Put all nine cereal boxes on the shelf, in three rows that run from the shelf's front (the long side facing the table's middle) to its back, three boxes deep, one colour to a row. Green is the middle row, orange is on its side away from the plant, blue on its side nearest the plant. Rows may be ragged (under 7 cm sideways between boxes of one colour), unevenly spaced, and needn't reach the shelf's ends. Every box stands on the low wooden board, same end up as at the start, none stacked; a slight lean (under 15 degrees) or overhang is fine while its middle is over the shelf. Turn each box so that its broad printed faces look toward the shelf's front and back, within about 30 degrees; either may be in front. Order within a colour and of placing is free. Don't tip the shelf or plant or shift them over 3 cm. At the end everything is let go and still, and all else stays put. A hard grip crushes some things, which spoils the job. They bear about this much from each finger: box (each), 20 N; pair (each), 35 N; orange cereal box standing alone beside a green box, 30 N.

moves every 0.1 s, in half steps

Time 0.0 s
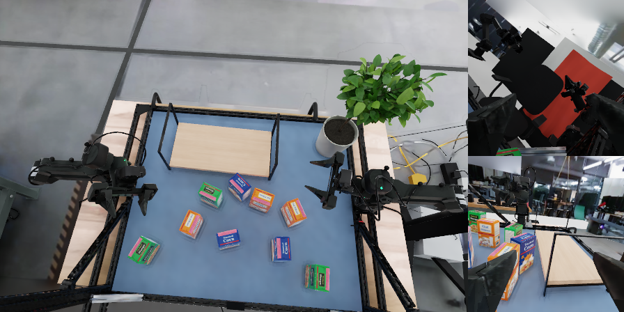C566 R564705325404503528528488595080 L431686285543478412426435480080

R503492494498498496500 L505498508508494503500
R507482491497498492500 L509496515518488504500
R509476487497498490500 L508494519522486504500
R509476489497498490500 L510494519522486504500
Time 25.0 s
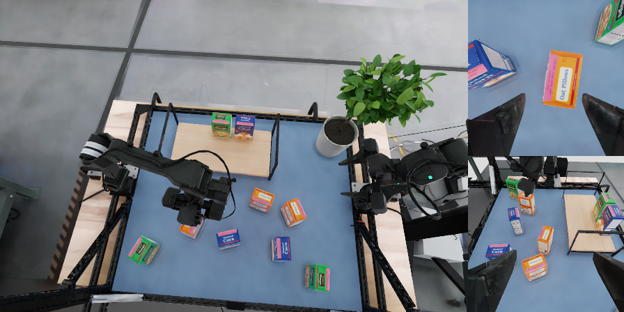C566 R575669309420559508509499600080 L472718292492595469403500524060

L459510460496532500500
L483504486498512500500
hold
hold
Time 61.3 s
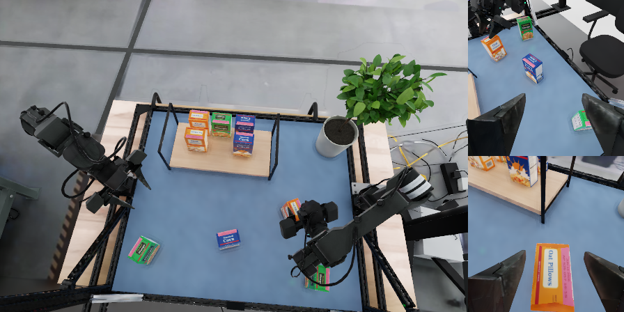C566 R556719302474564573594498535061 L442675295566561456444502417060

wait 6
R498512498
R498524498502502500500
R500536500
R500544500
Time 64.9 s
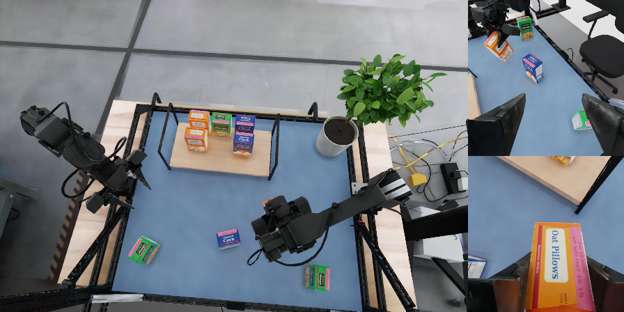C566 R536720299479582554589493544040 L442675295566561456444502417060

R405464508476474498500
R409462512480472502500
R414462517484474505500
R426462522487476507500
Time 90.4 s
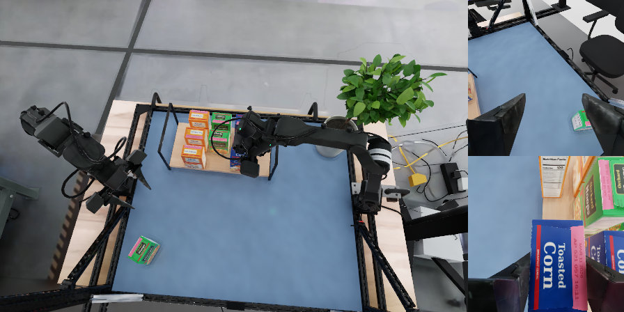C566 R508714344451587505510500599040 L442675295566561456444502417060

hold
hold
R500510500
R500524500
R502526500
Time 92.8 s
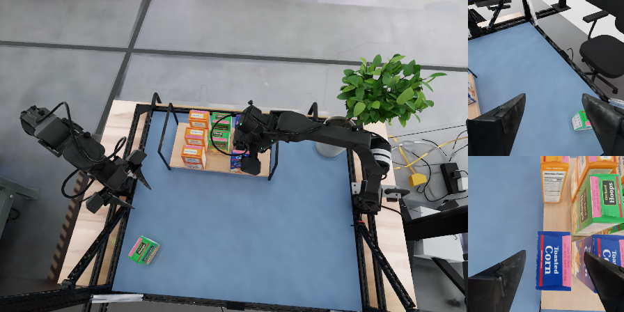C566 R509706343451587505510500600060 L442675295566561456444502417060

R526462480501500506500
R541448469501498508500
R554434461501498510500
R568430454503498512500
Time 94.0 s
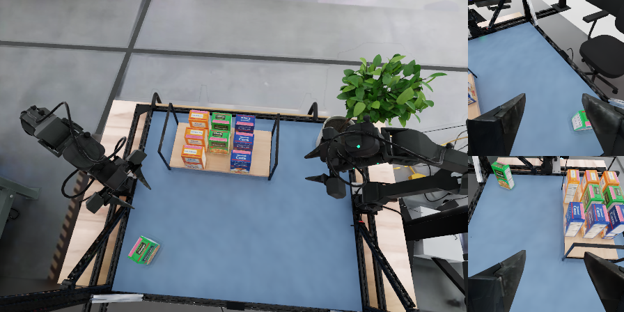C566 R554675319429570506507499600060 L442675295566561456444502417060

R584498477499498514500
R572504482499498512500
R556506485499498510500
R541506490499500506500
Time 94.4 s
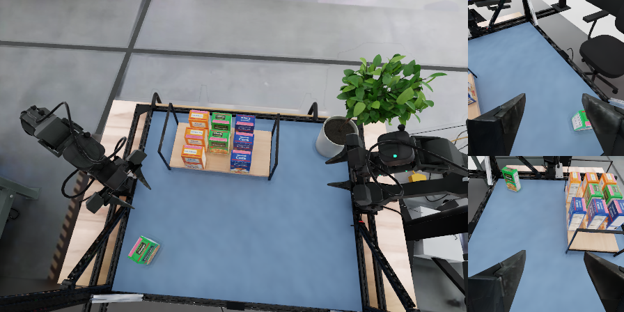C566 R570675315423564504505500600060 L442675295566561456444502417060

R525504494
R510502499
hold
hold
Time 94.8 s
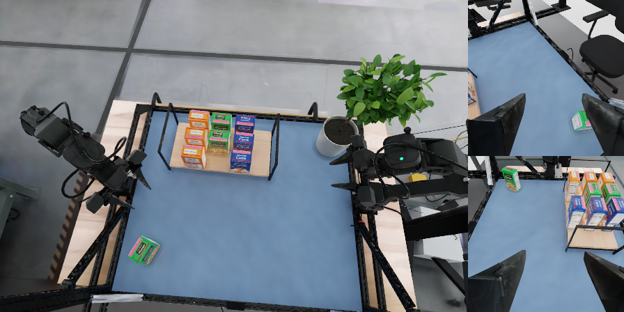C566 R572676314423563505506500600060 L442675295566561456444502417060

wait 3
L500502496502502500500
L503512486510510503500
L504526472522522506500
L505542460532536507500
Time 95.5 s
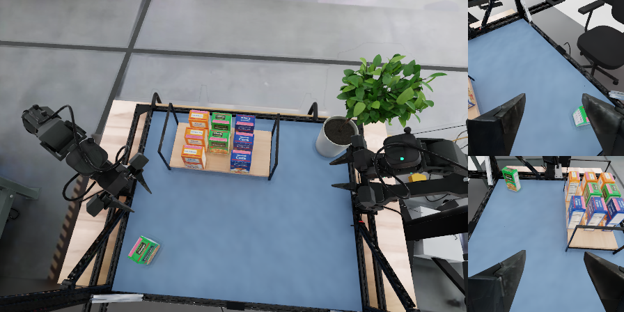C566 R572676314423563505506500600060 L442677293563564456438506422060

L505554448537546509500
L499564442543556512500
L491574437547564512500
L485580438545570512500
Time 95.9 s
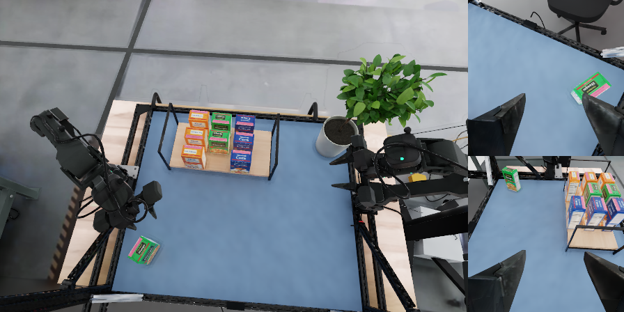C566 R572676314423563505506500600060 L442690282539582459413518454060

L477582440543572514500
L471582445539572515500
L466580451535570515500
L465574461531568515500
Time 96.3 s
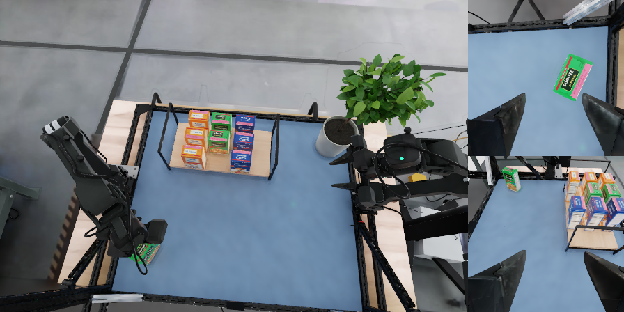C566 R572676314423563505506500600060 L436706271511595470401514507060

L465566467525560514500
L468554477519548514500
L475540484515536509500
L485524491510522505500
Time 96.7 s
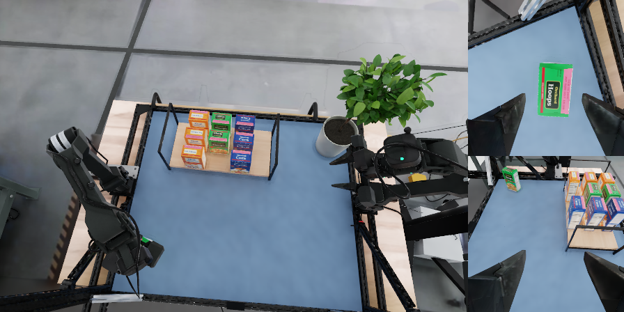C566 R572676314423563505506500600060 L429718266493599484410501544060

L494508495504510502500
hold
hold
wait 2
L502514502
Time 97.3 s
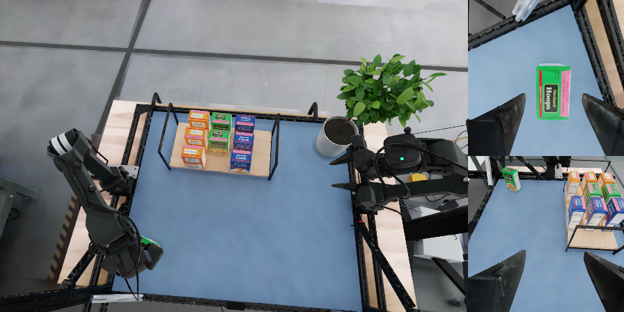C566 R572676314423563505506500600060 L429719265492599486411500546060

L500524502
L500528504
L500526502
L500528500
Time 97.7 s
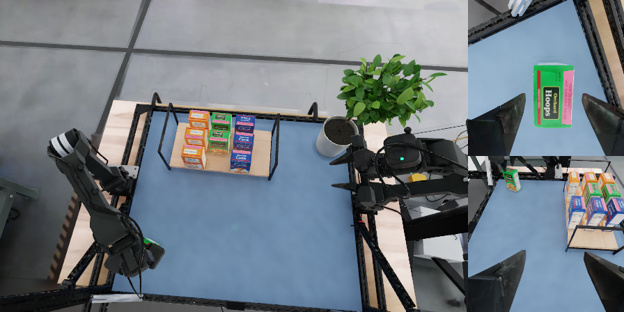C566 R572676314423563505506500600060 L429724266492599486411500546060

L500530500
L500518500
L500516500
L500516498
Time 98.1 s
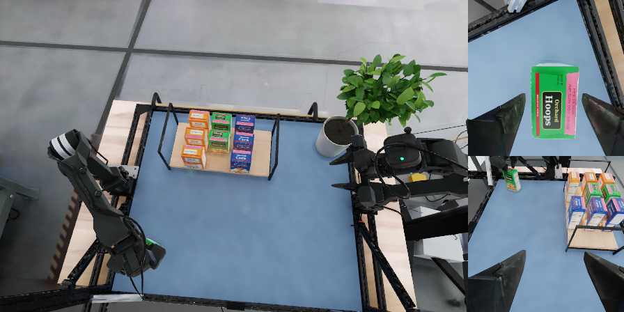C566 R572676314423563505506500600060 L429728266492599486411500546060

L500518500
L500516502500500500494
L500514500500500500494
L500508500500500500487
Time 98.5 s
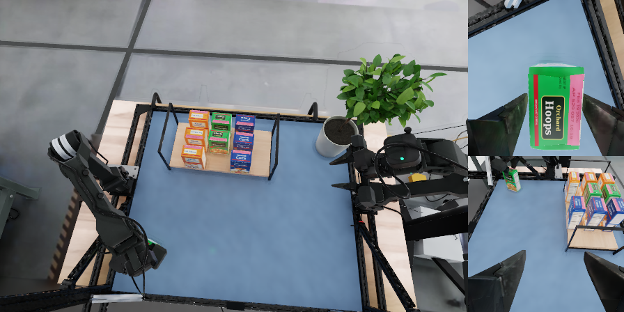C566 R572676314423563505506500600060 L429731266492599486411500546053

L500504500500500500487
L500502500500500500487
L498502500500500500491
L500488500500500500494
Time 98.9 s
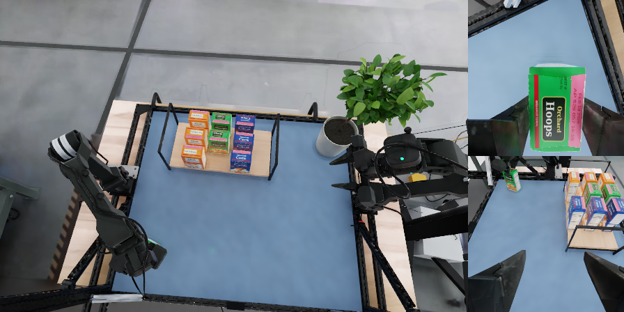C566 R572676314423563505506500600060 L429731266492599486411500546040

L500476500
L500476500
L500476502
L500472500498500500507
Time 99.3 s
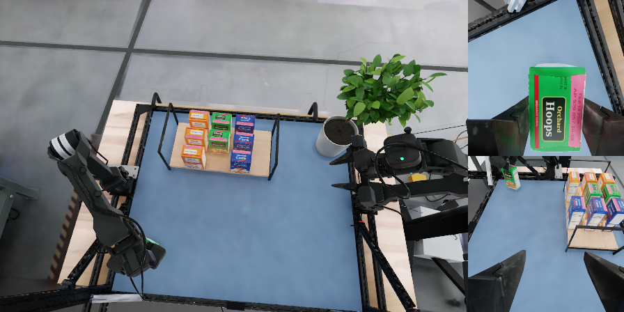C566 R572676314423563505506500600060 L429727266492599486411499546040

L500474500
L498486498
L498496500
hold
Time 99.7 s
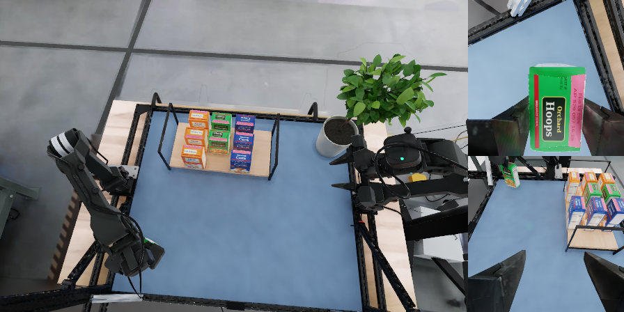C566 R572676314423563505506500600060 L429724266492599485411500546040

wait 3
L508498501500496500500
L530496507502482500500
L559490517502462500500
L586486530502442500500
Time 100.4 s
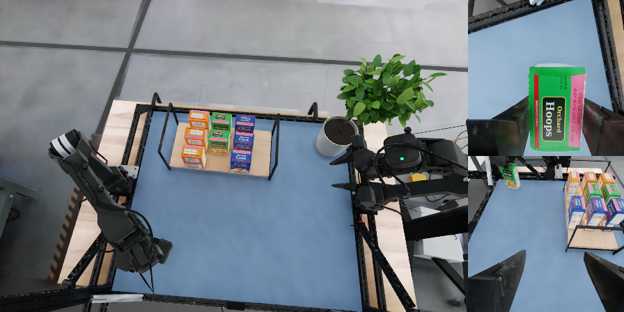C566 R572676314423563505506500600060 L434723267494599485406500535040

L606484545502426500500
L621482565500414498500
L627480587500404498500
L627478607500398500500
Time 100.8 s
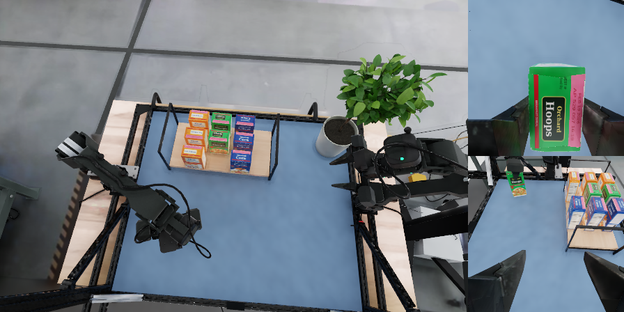C566 R572676314423563505506500600060 L460719282505599485405500470040

L620480625500396502500
L606480640498398500500
L589482648498402498500
L570486647498408500500
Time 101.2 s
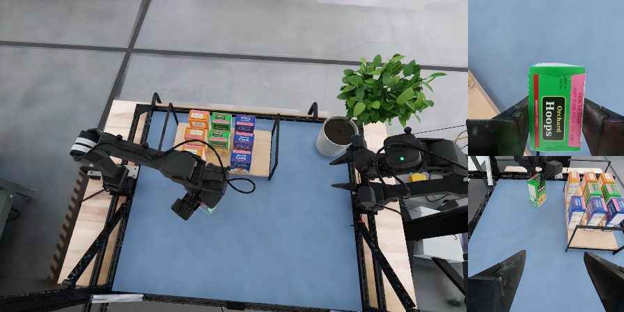C566 R572676314423563505506500600060 L480715310514599492447500415040

L552486637500418500500
L534490619500432500500
L520490590500450498500
L509494555498470498500
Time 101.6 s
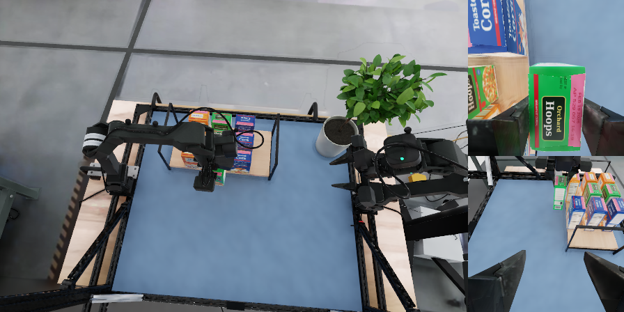C566 R572676314423563505506500600060 L486714331516599498487500401040

L504498522500488498500
L502500504
hold
hold
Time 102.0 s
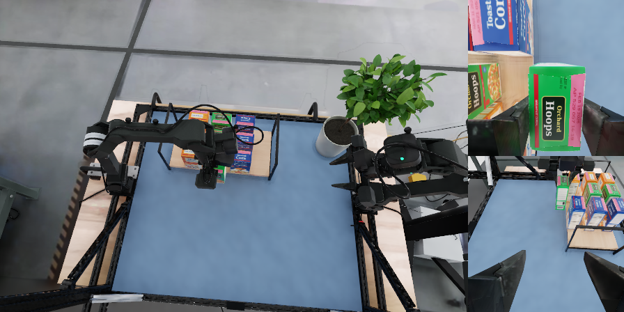C566 R572676314423563505506500600060 L487714332517599498489500401040

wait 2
L501504514
L502504524
L503508530
L504508526
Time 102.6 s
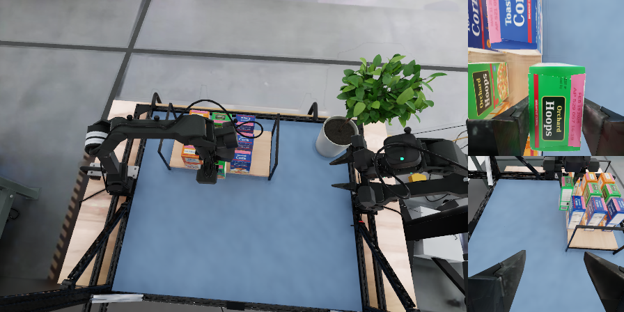C566 R572676314423563505506500600060 L487715337517599499491501400040

L504508524
L504506526
L504506526
L502506528
